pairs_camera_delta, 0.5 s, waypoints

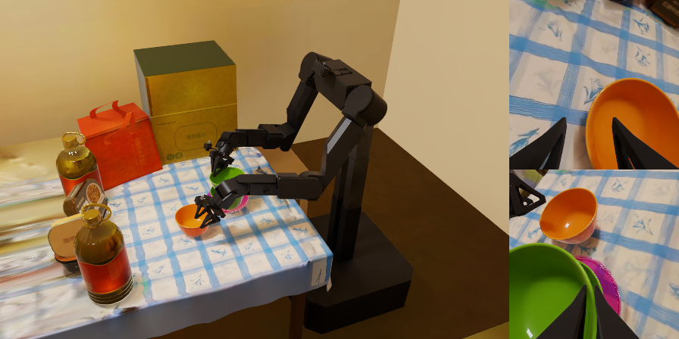R -173 18 1919, -38 91 -18, -67 -14 72, 8. L -210 199 1728, -66 71 24, -50 -66 57, 48. Camera 1243, 0 -83 -56

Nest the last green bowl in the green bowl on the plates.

R: position x=-1 y=+29 z=+11 rotation rx=+0.9 ry=+0.2 rz=+0.0 grip=-8 | L: position x=-7 y=+29 z=+22 rotation rx=+0.1 ry=+0.0 rz=-0.1 grip=-17
